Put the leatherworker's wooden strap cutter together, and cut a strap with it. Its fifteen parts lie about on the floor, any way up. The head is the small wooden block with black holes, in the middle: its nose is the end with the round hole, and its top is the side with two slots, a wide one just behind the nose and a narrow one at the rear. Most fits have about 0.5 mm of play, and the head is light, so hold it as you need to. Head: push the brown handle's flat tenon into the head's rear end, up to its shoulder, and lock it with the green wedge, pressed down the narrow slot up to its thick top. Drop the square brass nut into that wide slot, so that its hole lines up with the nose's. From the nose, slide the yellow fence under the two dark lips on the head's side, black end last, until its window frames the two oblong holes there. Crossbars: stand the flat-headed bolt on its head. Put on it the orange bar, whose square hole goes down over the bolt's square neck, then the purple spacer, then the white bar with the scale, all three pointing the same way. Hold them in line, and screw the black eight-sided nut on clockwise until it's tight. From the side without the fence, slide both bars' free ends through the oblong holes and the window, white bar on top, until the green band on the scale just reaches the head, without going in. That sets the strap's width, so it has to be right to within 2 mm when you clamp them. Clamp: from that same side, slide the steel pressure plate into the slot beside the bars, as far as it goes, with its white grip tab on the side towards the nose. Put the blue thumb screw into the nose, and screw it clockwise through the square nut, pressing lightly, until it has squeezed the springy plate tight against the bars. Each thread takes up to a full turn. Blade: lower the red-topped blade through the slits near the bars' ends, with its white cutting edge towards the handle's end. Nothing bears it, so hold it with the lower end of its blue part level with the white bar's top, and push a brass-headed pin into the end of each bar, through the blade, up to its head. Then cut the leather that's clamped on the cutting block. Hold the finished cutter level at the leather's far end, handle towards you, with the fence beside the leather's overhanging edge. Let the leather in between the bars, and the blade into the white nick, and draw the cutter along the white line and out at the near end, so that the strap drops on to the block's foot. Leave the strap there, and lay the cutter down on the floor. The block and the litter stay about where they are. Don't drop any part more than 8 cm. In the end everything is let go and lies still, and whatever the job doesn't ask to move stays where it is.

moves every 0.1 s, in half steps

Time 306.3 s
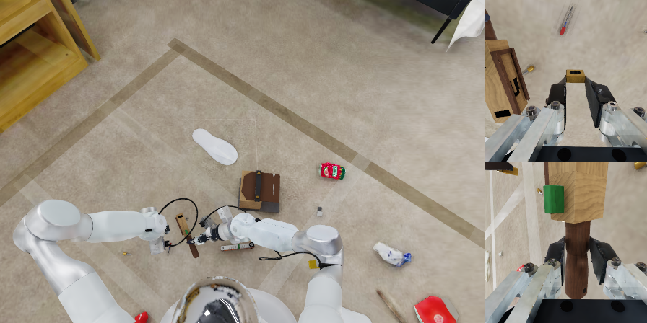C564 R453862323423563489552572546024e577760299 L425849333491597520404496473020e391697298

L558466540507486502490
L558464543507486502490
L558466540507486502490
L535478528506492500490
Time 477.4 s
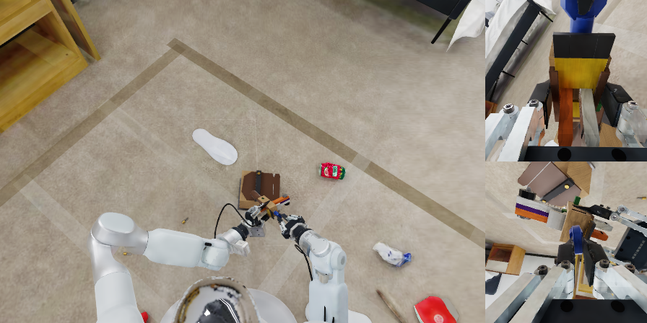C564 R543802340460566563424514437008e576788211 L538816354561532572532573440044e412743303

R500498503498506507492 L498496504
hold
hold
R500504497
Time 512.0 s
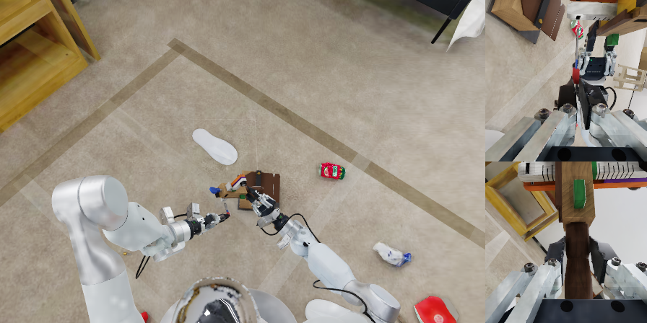C564 R512797364427474563552420528024e611768254 L502797333572559536553420527006e429664305

L496498511
L498498507
hold
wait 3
L500500503
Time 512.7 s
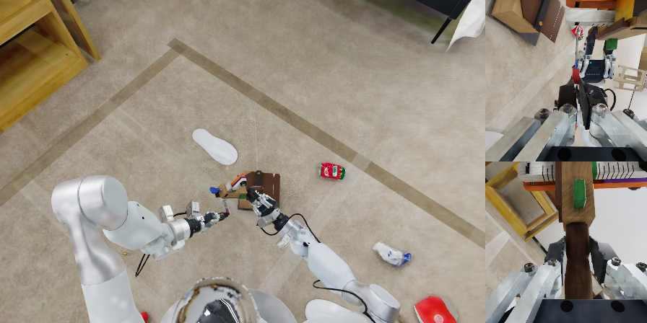C564 R512797364427474563552420528024e611768254 L502796334572559537553419527006e429664305

L498502504
L498502504
L498502504
hold
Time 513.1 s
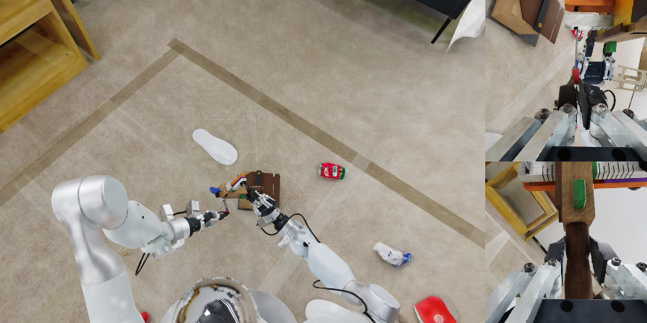C564 R512797364427474563552420528024e611768254 L501796335572559537553419527006e429664305

hold
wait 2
L502504499
L502504499
hold
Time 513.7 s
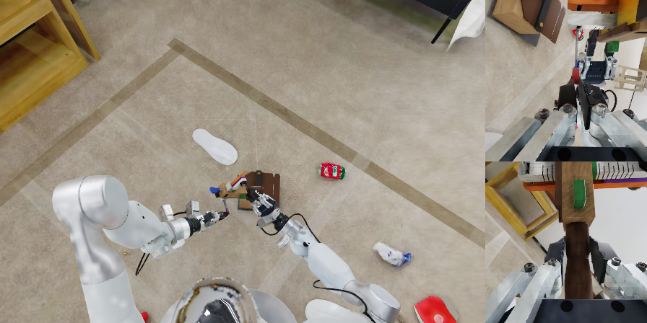C564 R512797364427474563552420528024e611768254 L501797335572559536553420527006e429664305

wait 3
L501500502
L500500503
L498500504
L498500504
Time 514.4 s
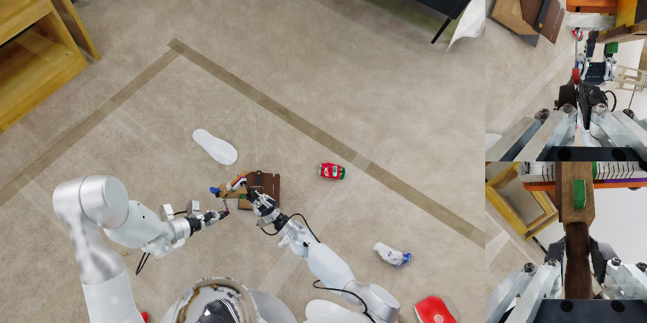C564 R512797364427474563552420528024e611768254 L502797336572559537553419527006e429664305

L498502504
L497502503
L497502503
L495502504
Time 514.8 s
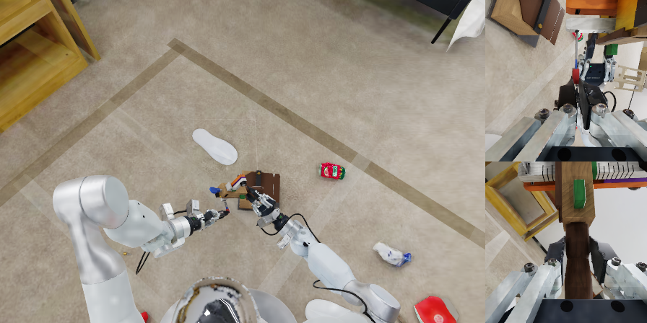C564 R512797364427474563552420528024e611768254 L502797336572559537553419527006e429664305

L497502505
L497502505
L495500507
L495500507
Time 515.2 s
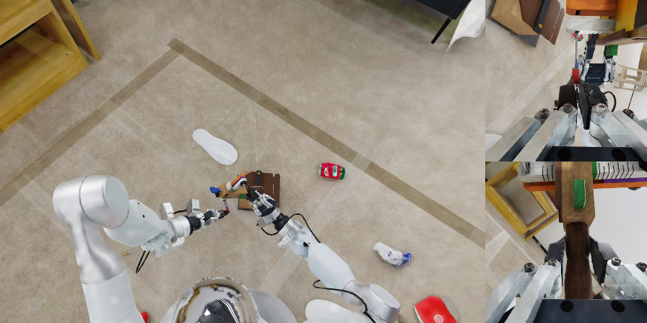C564 R512797364427474563552419528024e611768254 L502797337572559536553419527006e429665305

L494500508
L494500508
L494500508
L494500508
L494500508
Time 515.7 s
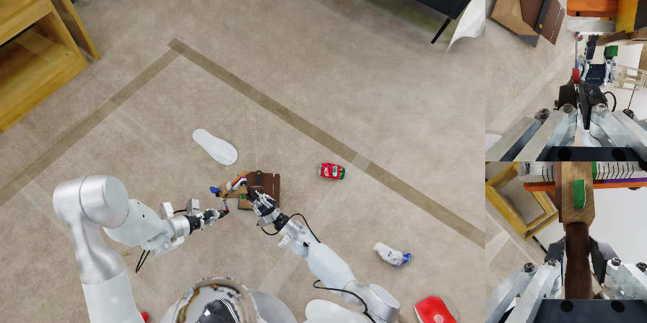C564 R512797364427474563552419528024e611768254 L501797337572559536553419527006e429665305

L495500507
hold
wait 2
L500500500
L500500503
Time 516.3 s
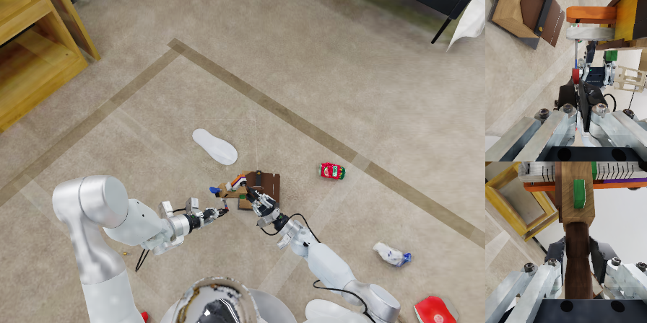C564 R512797364427474563552420528024e611768254 L501797338572559537553419527006e429664305

L498500504
L498500507
L498500507
L498500507
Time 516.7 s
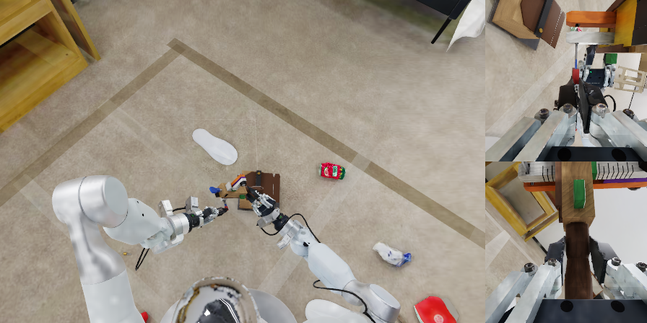C564 R512797364427474563552420528024e611768254 L500797339572559537553420527006e429664305

L500500506
L500500506
L498500504
L500500506
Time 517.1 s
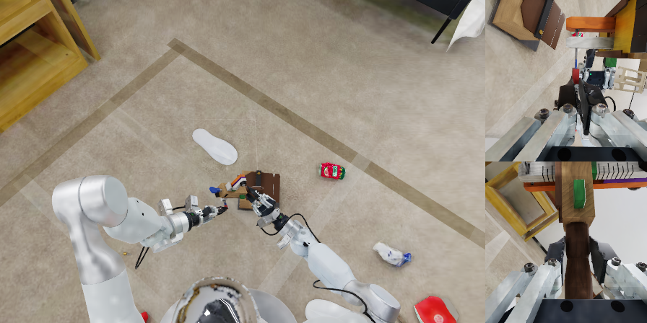C564 R512797364427474563552420528024e611768254 L500797340572559537553420527006e429664305

hold
hold
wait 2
L500500500
L500500503
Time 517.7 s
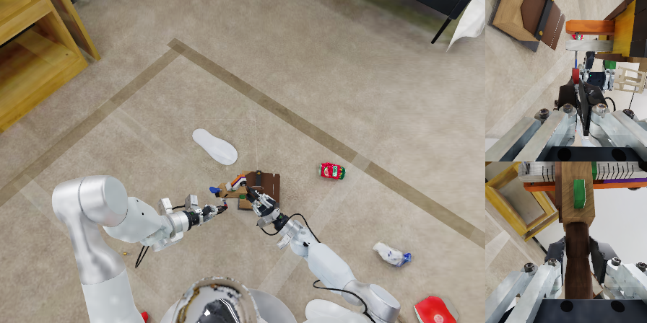C564 R512797364427474563552420528024e611768254 L500797341572559537553420527006e429664305

L498500504
L498502504
L498502504
L498502504
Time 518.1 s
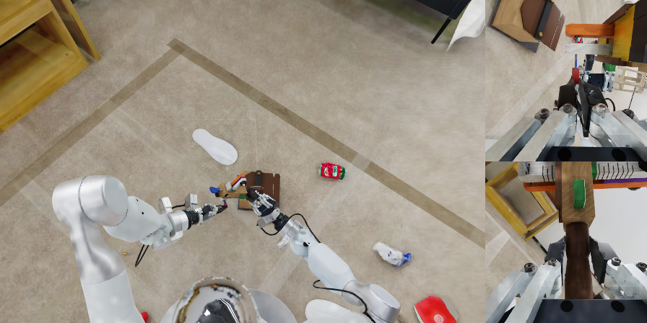C564 R512797364427474563552419528024e611768254 L500797342572559537553419527006e429665305

L497500505
L497500505
L498500504
hold
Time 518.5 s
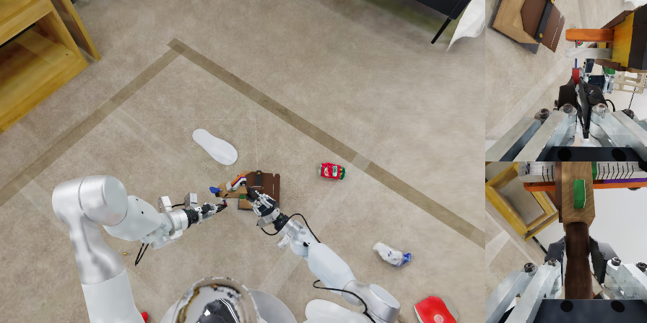C564 R512797364427474563552419528024e611768254 L499797342572559537553420527006e428665305

hold
hold
hold
L500500503
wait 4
L500500500500500500514
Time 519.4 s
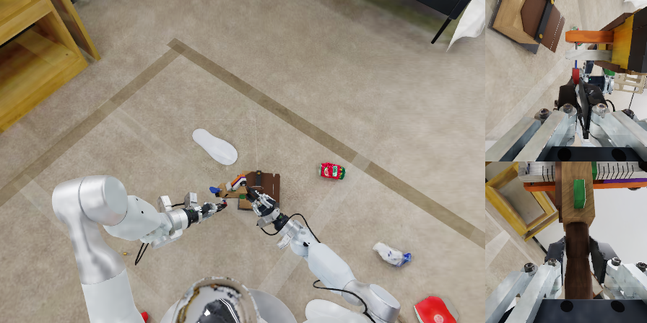C564 R512797364427474563552420528024e611768254 L499797343572559537553420527007e428665305

L500500500500500500511
L500500500500500500508
hold
hold
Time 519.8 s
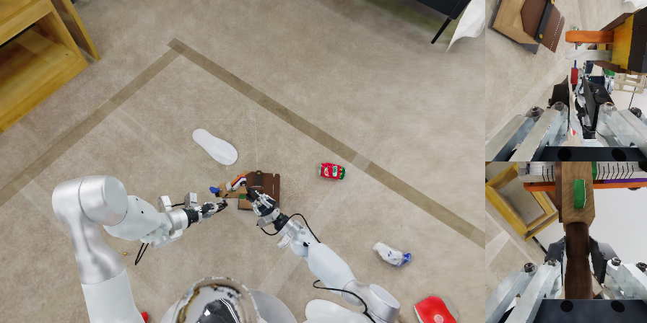C564 R512797364427474563552420528024e611768254 L499797343572559537553420527016e428664305

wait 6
L489492493
L477484485
L455480475
L443484467
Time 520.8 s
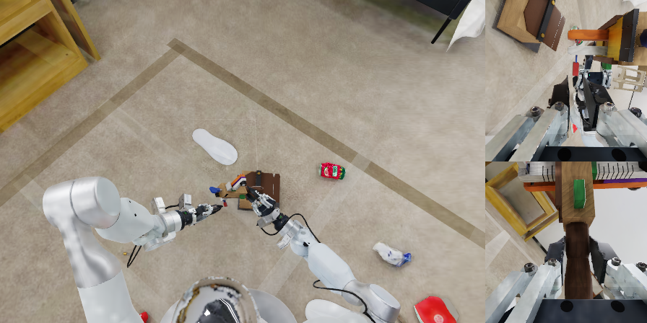C564 R512797364427474563552420528024e611768254 L493795339572559536553419526016e426662302

L458492478
L458492507500490497518e492498496
L449488530502482490518e483504496
L451492529502484493513
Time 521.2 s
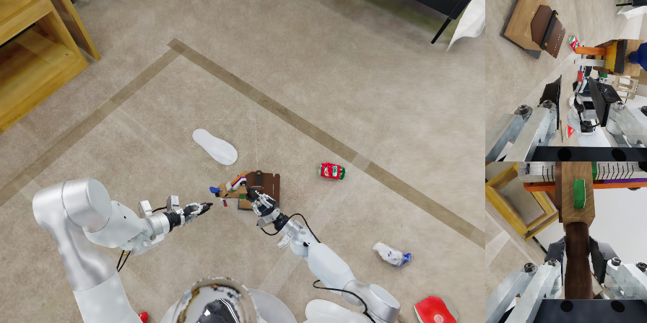C564 R512797364427474563552420528024e611768254 L484792341571556542548417530030e422661301

L460496539500482494500
L464494557502478490500
L465494561504478489500
L465496561502476490500e483518504
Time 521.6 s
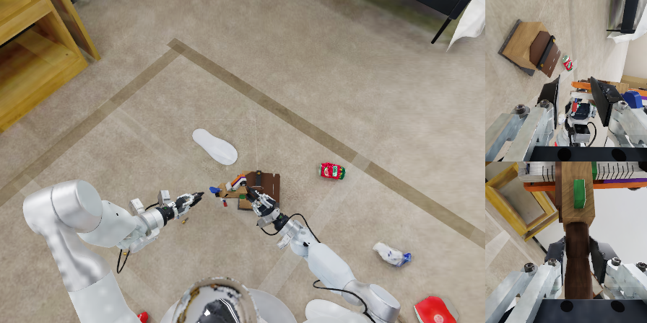C564 R512797364427474563552420528024e611768254 L476792353567552554538414536032e416664300

L465496564501474489500e485518504
L470498554502478490500
L466502553501476492500
L461504556499474490500
